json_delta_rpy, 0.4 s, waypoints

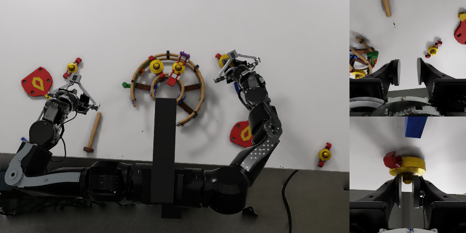R 459 -176 31, 67 37 -65, -48 88 1, 16. L 274 313 148, 45 -9 -89, 21 98 1, 30. Camera 10 -17 1560, 15 1 -99, 7 -100 0

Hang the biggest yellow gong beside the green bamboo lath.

{"right": {"position": {"x": -11.2, "y": -7.5, "z": 121.0}, "rotation": {"roll": 0.4, "pitch": -0.4, "yaw": -0.2}, "grip": 0.00}, "left": {"position": {"x": 0.0, "y": 0.1, "z": 0.0}, "rotation": {"roll": 0.0, "pitch": -0.1, "yaw": 0.0}, "grip": 0.38}}
